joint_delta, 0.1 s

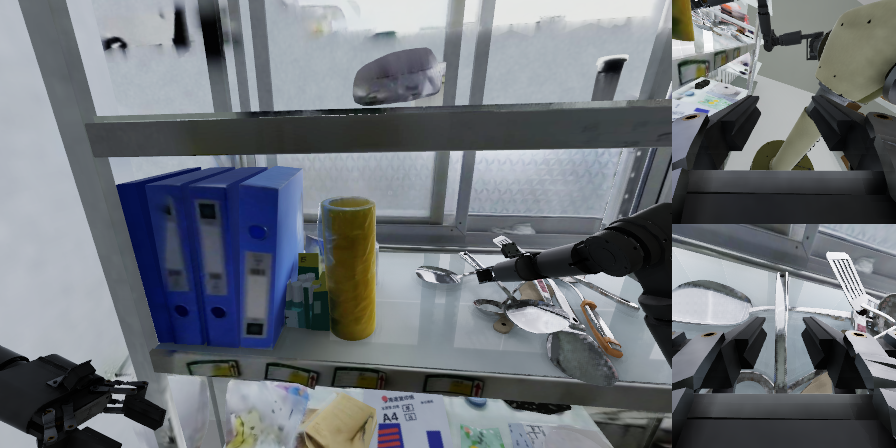R joints -30 64 70 -105 22 99 14, 732 -356 58, 84 -6 -54, 5 -98 18, 39. L joints -118 -64 81 -103 -120 110 26, 363 269 37, -25 -95 -19, -92 17 36, 54. Torso joints 124. Base. Camera 106 1 403, 95 3 -32, 2 -100 -2

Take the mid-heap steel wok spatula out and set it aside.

R509498481510505499515461 L500500500500500500500501 B500500500
